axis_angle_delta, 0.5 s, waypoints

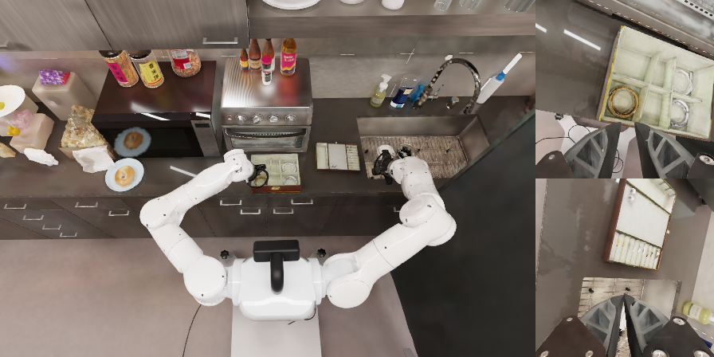R 519 -464 133, 58 12 -81, 79 17 59, 0. L 468 79 146, 34 -19 -92, 20 -94 27, 14. Camera -128 20 1253, 47 0 -88, -1 -100 -1

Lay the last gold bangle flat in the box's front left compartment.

right position: 0.0 0.0 0.0; rotation: -0.69 0.72 0.06 0.1
left position: -0.5 0.8 0.8; rotation: 0.17 -0.73 -0.66 2.6
